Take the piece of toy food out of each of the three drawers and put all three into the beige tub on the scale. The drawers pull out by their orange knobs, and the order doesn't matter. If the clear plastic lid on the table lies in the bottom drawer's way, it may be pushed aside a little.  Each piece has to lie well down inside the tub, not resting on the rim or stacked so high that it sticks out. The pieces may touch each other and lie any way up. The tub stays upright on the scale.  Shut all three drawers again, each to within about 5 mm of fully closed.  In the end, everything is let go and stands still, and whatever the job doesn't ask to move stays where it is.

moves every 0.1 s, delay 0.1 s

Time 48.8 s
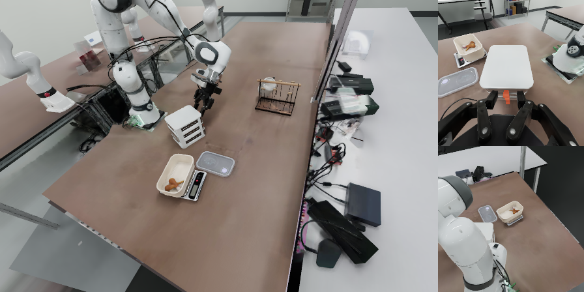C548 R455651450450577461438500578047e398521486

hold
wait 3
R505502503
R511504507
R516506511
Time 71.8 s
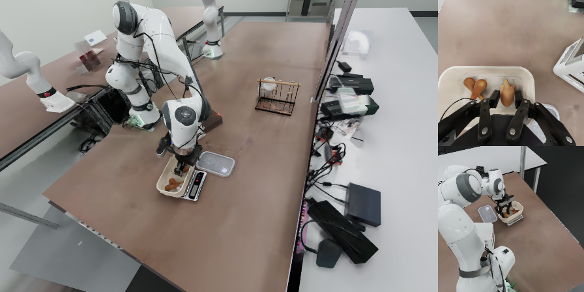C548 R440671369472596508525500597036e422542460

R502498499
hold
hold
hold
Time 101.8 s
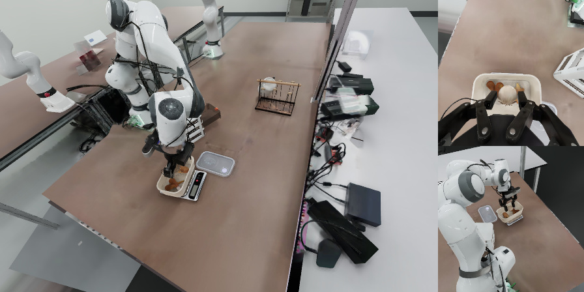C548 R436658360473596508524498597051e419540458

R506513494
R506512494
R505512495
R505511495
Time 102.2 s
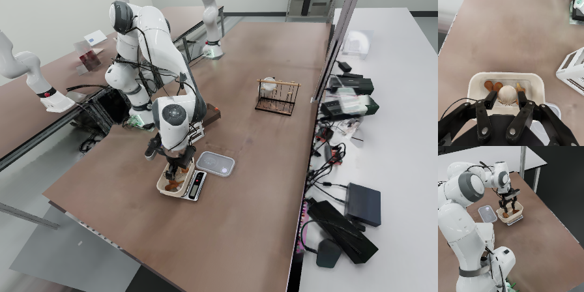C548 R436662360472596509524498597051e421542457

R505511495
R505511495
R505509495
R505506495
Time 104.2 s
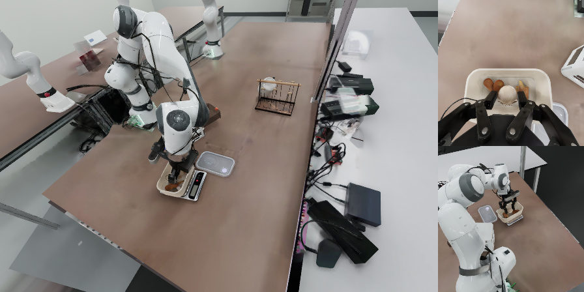C548 R437666358472596508525500597051e423545455

R499499502500500500511
R499499502500500500511
R499499502500500500507
R499499502
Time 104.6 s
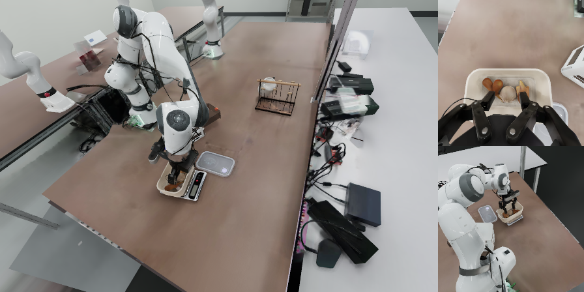C548 R437666358472596508525500597062e423545455

R499499502
R499499502
R499499502
R499499502
R499499502
R500499502
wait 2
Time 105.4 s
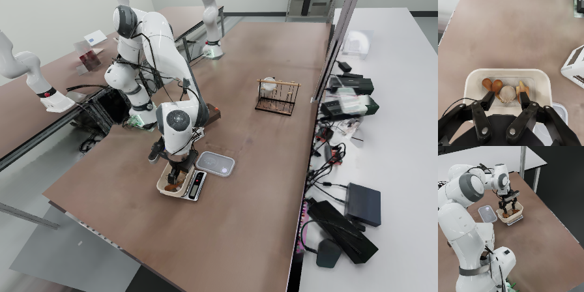C548 R437666359472596508525499597061e423545456

R502479500
R504460498
R510448506500497500500
R516442513500495501500
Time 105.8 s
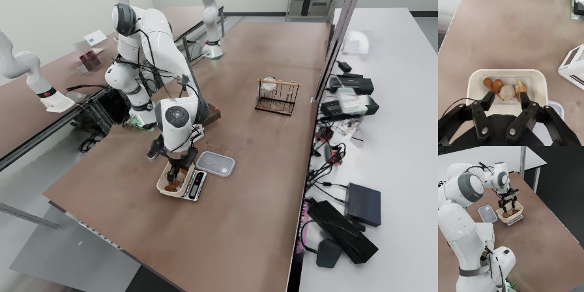C548 R438659359473596508525499597061e421542458

R521458525500491502500
R524476533500489503500
R523492538500487505500
R514500529499490505500
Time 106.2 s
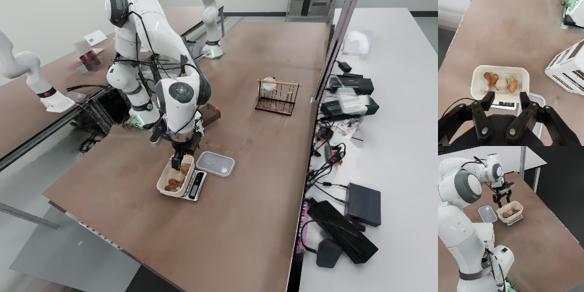C548 R447648368472596506516499599061e418536464

R512502528499489505500
R513501527498489504500
R517500530498487503500
R515499522497489502500
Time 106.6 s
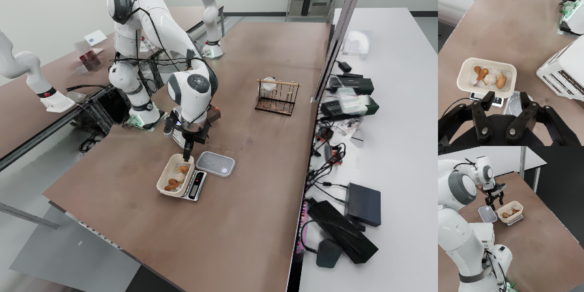C548 R452649379467594504505498600061e417534470

R517499523497489501500
R518499524497488501500
R521500527497487501500
R518500520497489501500
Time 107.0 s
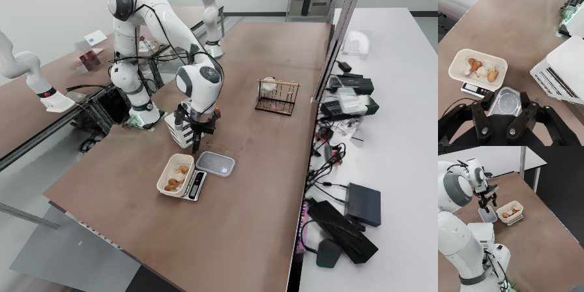C548 R459650391465594500493497600061e416532476

R520500522497489501500
R521501524497488501500
R524501528497487501500
R520501521497489501500
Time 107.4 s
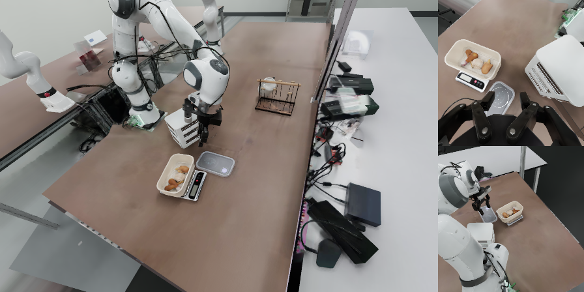C548 R464650399464593497483497599061e415531480

R522501523497488501500
R523501524497488501500
R526501528497486501500
R522500521497489500500
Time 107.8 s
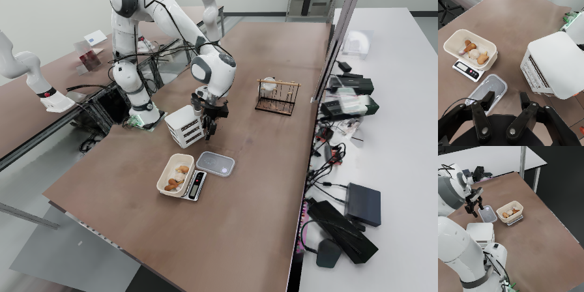C548 R470651409463593492473497596061e414531484

R522500522497490500493
R523500523497491500493
R526500527497491500494
R522499520497493500500
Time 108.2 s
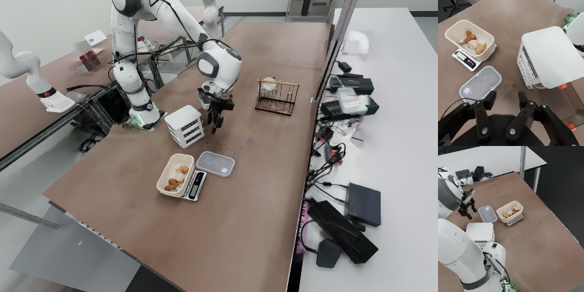C548 R476651420463592489464497593054e414531488

R524498522496493500500
R527497523496492500500
R531496527496492501500
R526496520496493501500
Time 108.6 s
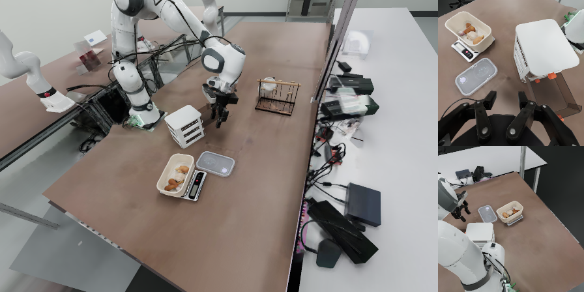C548 R482652430464592486458497591054e414531491

R526496521496493502500
R525497522496493503500
R528497526496492503500
R524498518495494503500
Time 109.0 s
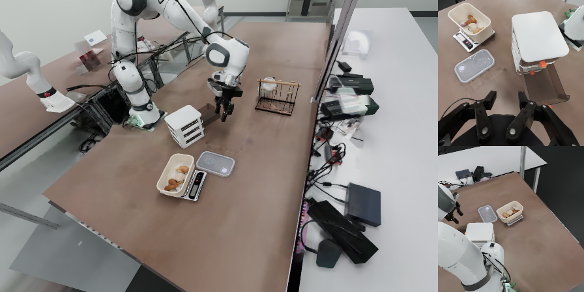C548 R488651440466593484452497588054e414531494

R526500519495494503493
R527501521495493504493
R530501525495492504495
R526501519495494503500
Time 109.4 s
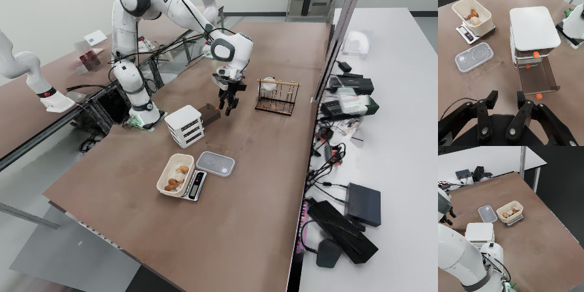C548 R494651450466592482447497585047e415533497

R526503522495493503500
R526505525495493503500
R527505530495492503500
R523505523495494503500
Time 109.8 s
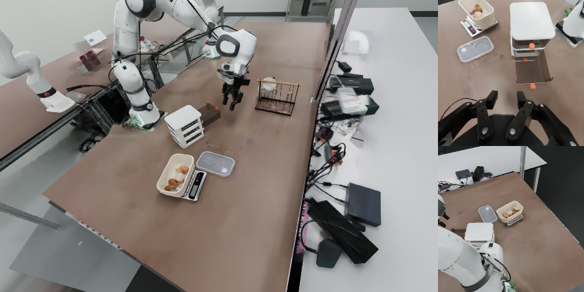C548 R499651460467592478441498581048e417535501

R513510524495495503500
R503515525495497504500e509513511
R497519530495498504500e506511512
R497516521495498503500
